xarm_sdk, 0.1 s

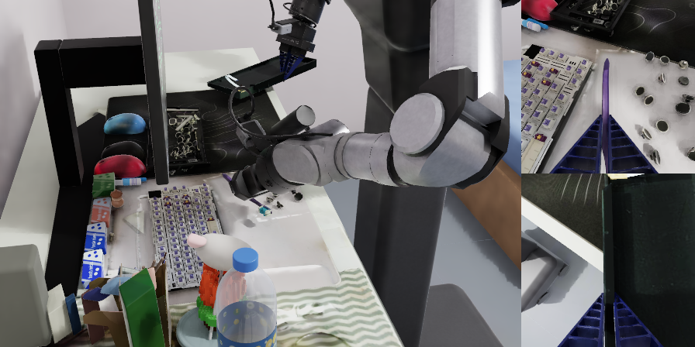R 81 -553 53, 41 28 -87, 59 -81 2, 12. L 285 13 38, 29 -73 -62, -93 -37 0, 9. Camera 444 1051 688, -16 -85 -50, -98 18 0
right.set_servo_cartesian([81.1, -553.3, 53.5, 178.9, -29.7, 36.6])
right.set_gripper_position(96)
left.set_servo_cartesian([285.4, 12.6, 38.5, -179.9, -51.5, -68.3])
left.set_gripper_position(71)

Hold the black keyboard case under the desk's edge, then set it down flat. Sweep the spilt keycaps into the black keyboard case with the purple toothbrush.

right.set_servo_cartesian([62.7, -525.3, 52.9, 180.0, -29.9, 41.8])
right.set_gripper_position(0)
left.set_servo_cartesian([289.4, 8.2, 27.3, -179.6, -51.0, -70.5])
left.set_gripper_position(0)
